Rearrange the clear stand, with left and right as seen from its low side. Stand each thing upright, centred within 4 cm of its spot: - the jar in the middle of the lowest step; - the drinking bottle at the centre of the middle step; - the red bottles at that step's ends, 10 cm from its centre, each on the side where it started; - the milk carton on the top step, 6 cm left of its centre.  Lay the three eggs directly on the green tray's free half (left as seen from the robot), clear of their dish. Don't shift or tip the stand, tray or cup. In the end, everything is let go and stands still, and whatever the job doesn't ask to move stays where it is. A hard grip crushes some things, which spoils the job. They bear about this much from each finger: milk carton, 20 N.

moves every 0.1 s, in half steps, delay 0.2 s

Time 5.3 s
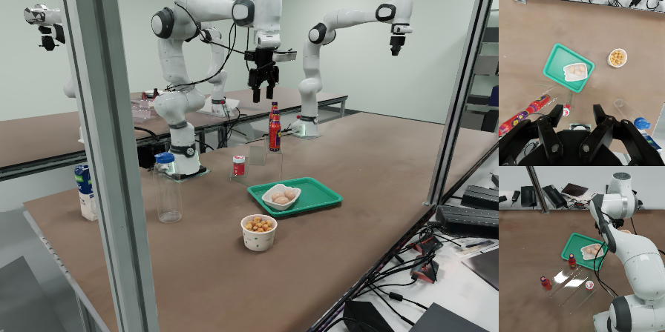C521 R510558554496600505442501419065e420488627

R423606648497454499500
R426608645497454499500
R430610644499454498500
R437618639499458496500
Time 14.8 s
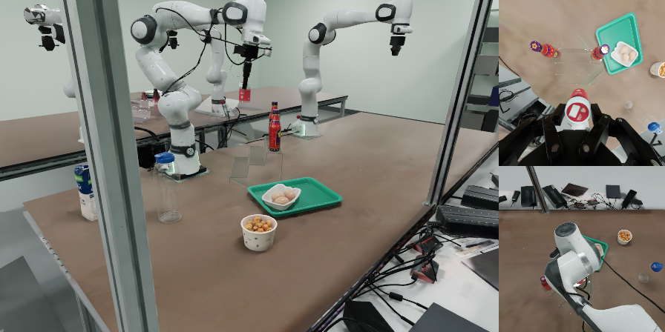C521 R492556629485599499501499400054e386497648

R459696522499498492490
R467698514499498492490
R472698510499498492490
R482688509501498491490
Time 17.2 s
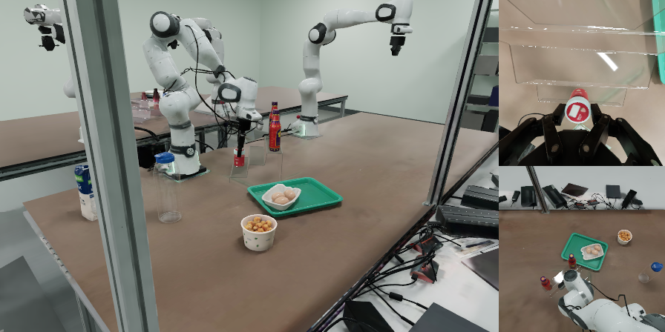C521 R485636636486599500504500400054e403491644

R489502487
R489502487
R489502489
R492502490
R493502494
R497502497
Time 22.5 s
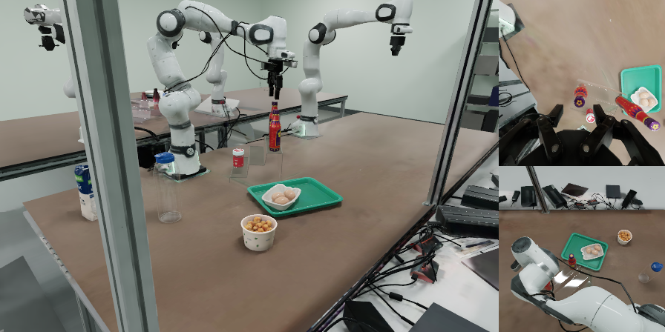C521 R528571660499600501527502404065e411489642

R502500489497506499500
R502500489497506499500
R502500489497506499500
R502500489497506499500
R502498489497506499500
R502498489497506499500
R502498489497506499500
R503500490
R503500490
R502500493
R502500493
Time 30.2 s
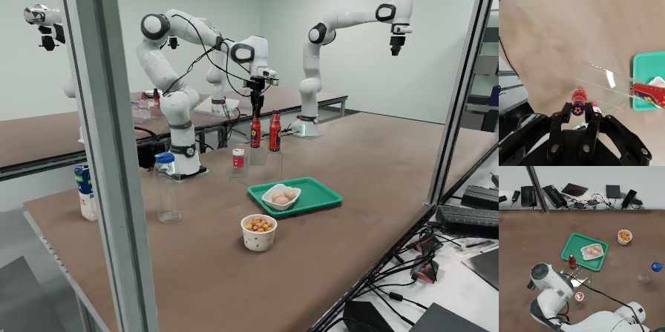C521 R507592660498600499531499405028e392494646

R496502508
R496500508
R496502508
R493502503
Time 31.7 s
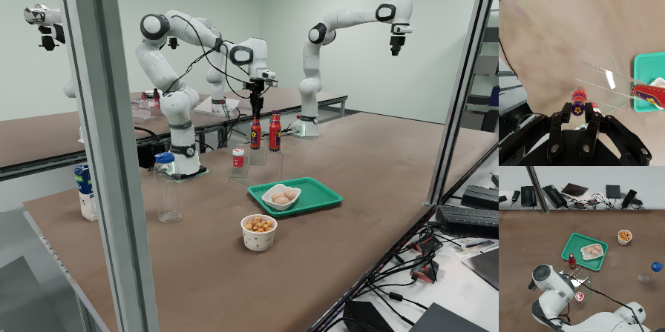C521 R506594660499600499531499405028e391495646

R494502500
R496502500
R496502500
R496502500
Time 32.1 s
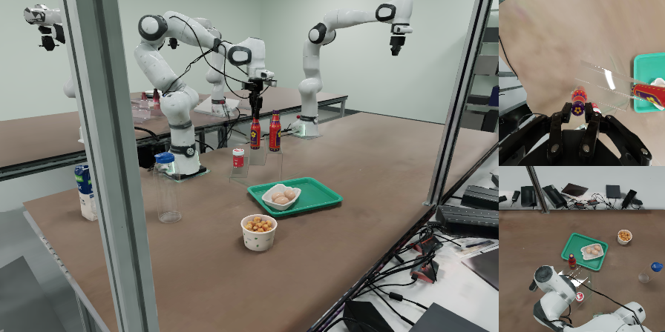C521 R506594660501600499531499405028e389495646

R496502500
R496502500
R496502500
R496502500
R496502501
R496502501
R496502501
R496502501501500502527
R496502500501500502527
R496502500501500502527
R501498502501500502521
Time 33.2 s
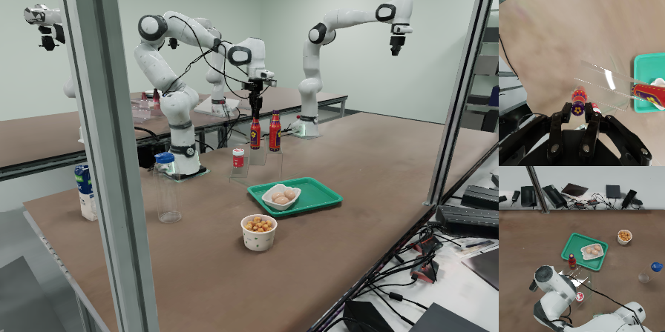C521 R505594660501600499531499405031e389495646

R506490504502500499514
R508488505502500499507
R508488505
R508488504
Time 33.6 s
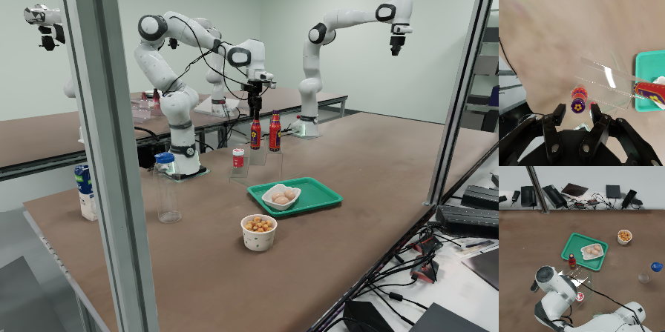C521 R504596659499600499531500405055e389495646

R508488504
R508488504
R508488504
R508488504
R508488505
R508478505
R507470506
R505450502
R502432499500502500500
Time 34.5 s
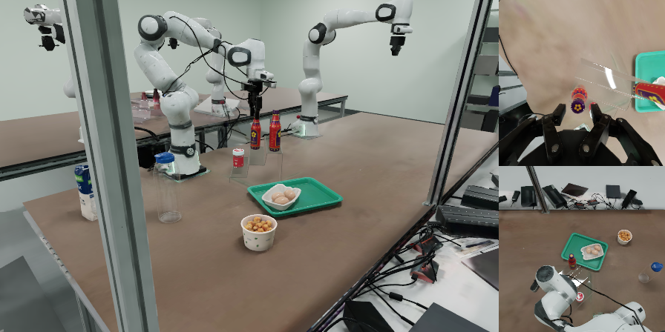C521 R505595659500600500531500405055e389495646

R509418478498508501510
R517410455496514501510
R532408415496524501508
R546408383494534502500
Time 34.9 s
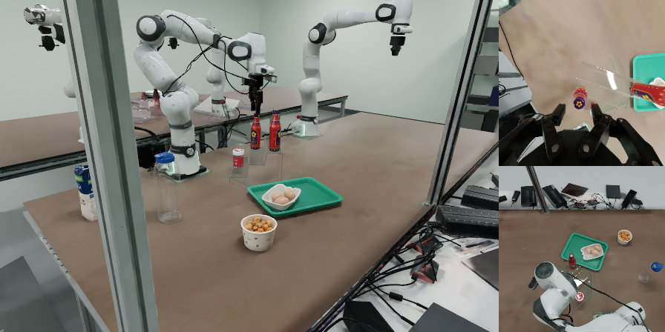C521 R506587659501600502530502405060e388496646

R558412357495544504500
R564416346496552506500
R569426342496554508500
R572432343497554510500
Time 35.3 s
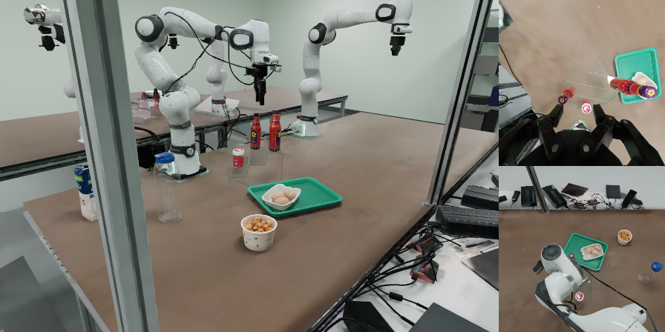C521 R512574644503600502516501401064e390495647

R568448357497548510500
R565460371497540510500
R556482394498530511500
R550498411498524511500
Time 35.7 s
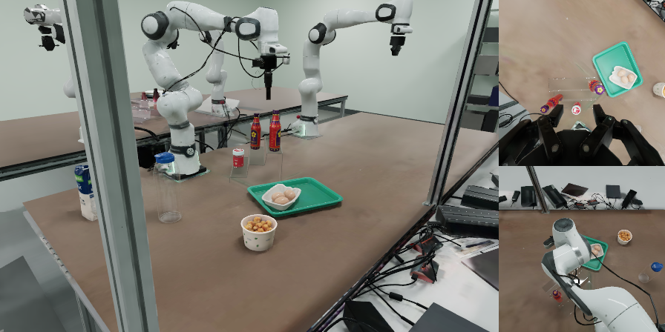C521 R521564621504600501493502400064e401492645

R537522439498518511500
R524542461497514510500
R517544477496512508500
R513540482495510504500
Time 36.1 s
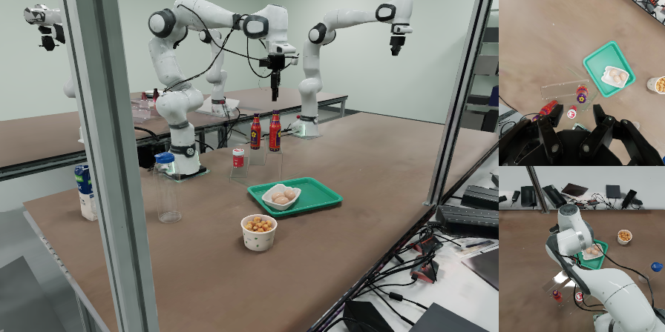C521 R527565610501600502484503401064e410489641

R505528490492508501500
R499518496491506499500
R497510497490506497500
R498506494490506497500
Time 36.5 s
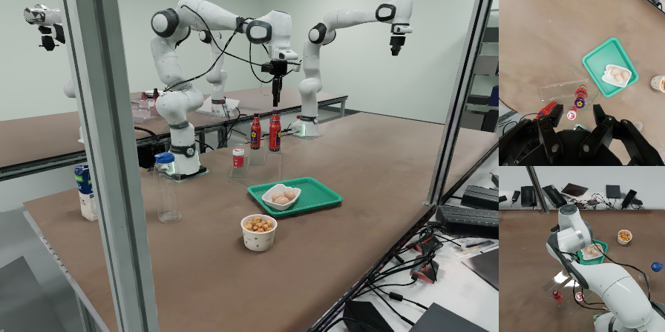C521 R528570609499600504482503402064e413489639

R498504494493508498500
R498504494493508498500
R500504494493508498500
R500504494494506500500
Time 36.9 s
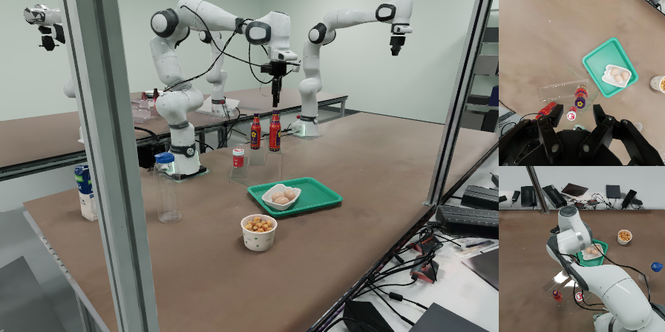C521 R527570609499600503482503402064e413489639

R500504494494506500500
R500504494494506500500
R500504494494506500500
R500504494494506500500
R500504494494506500500
R500504494496504500500
R500502496
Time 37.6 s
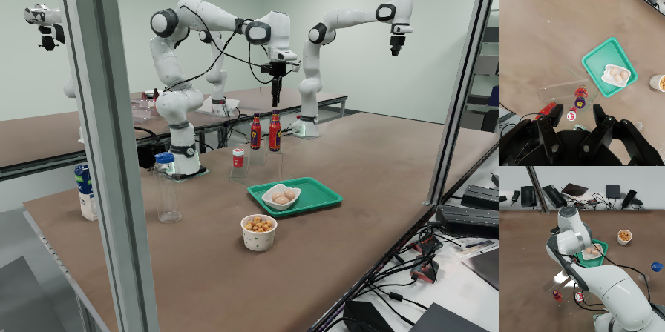C521 R527570609500600502481502402064e412489640

R500500496
R500500496
R500500496
R500500496
R499500496
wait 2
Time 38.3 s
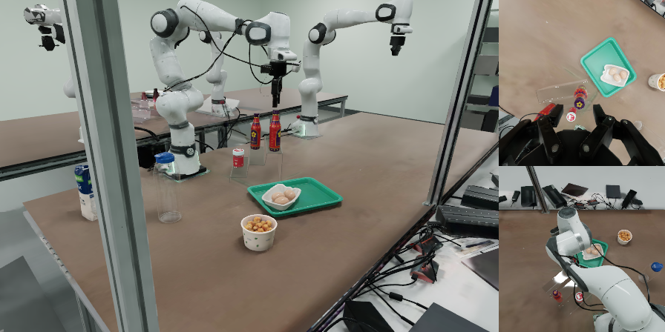C521 R528571609500600501480501402064e412489640

hold
R501508497
R500518496
R500534496
R501548497
R501548497
R502544499
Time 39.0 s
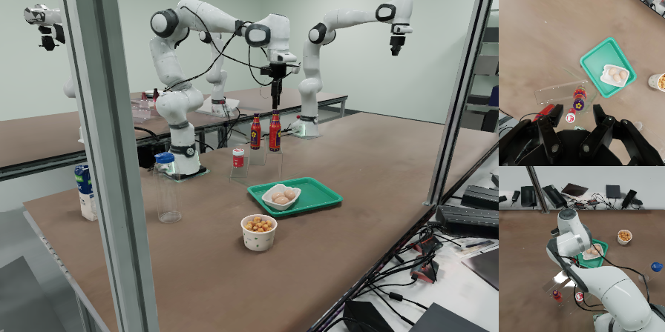C521 R527573608500600500480500402064e412489640

R504528499
R504516499
R506508500500500500460
R506504500500500500460
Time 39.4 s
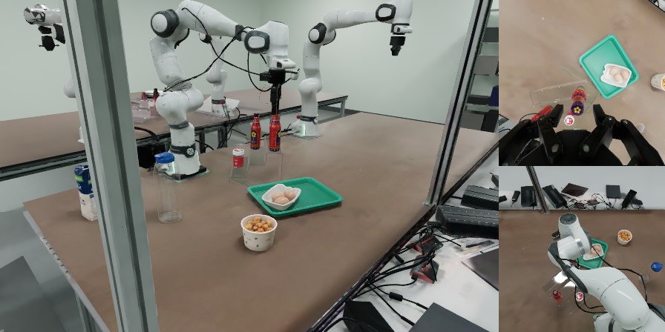C521 R527579608500600500479500402064e412489640

R506502500501500502460
R504502499501500502460
R504502499501500502460
R504502499501500502461
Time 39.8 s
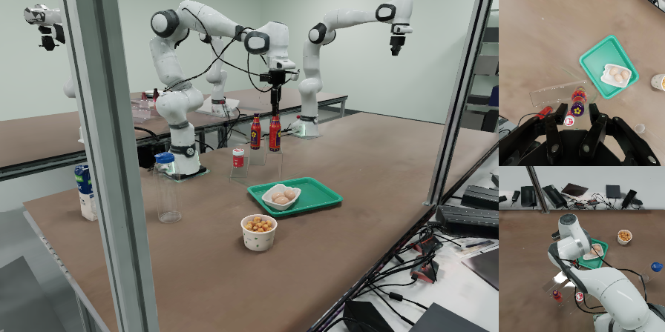C521 R527579608500600499480499402043e412489640

R504502499503500501468
R504502499503500501472
R504502499503500501472
R504502499503500501472
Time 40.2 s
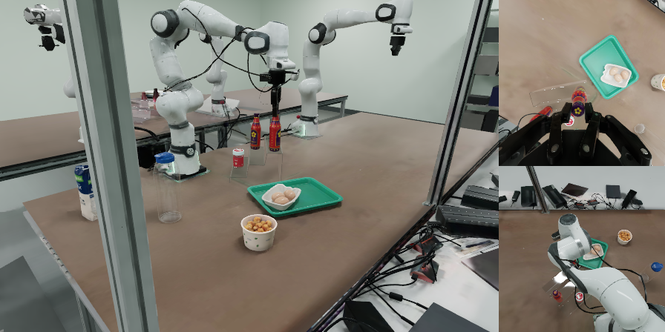C521 R527579608500600499479499402028e412489640

R504502499
R504502499
R504502499
R504502500
R504502500
R503502501
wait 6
R497494503
R495484504
R493466505
R491448503
R472440504
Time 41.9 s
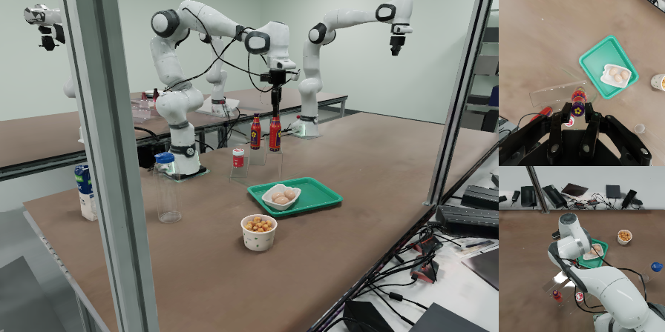C521 R527579608500600500479500402028e413489640

R453436507
R423450505499502498490
R400462505
R393490506500502496490
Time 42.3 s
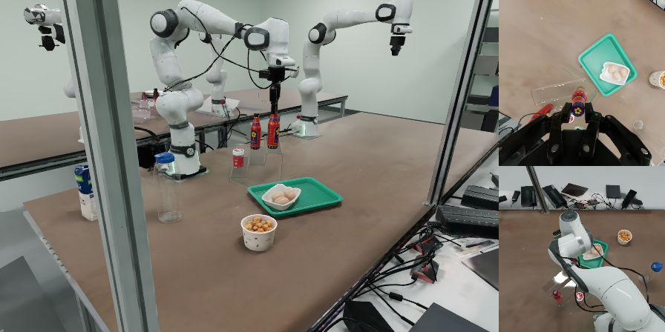C521 R525575607498600500478500403028e411489641

R394516508
R416544510500500496490
R438564512
R466566511499498492490
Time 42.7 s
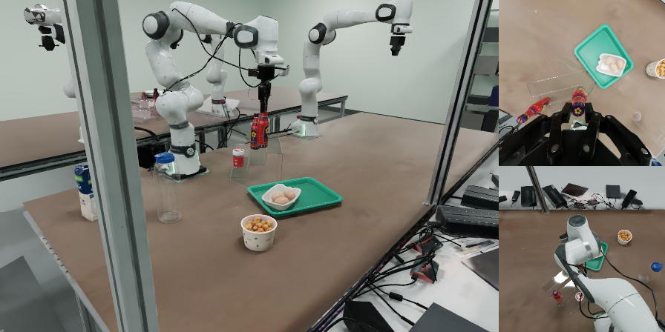C521 R512575606497600500475499403028e402491645

R483562511501498491490
R492548512501496491490
R498534511499496492490
R502522512499496492490
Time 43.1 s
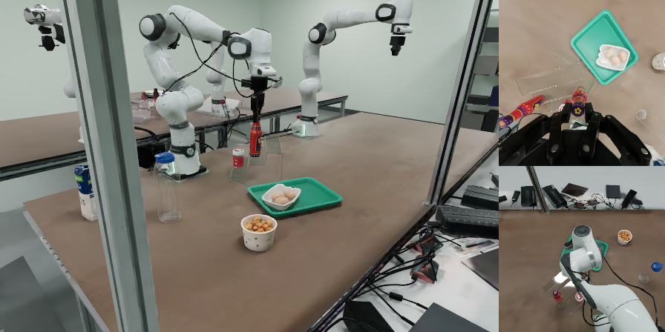C521 R506587606496600500473499404028e398493648

R505514513499496492490
R505510513499496492490
R505506513500496494490
R505504513502496493490
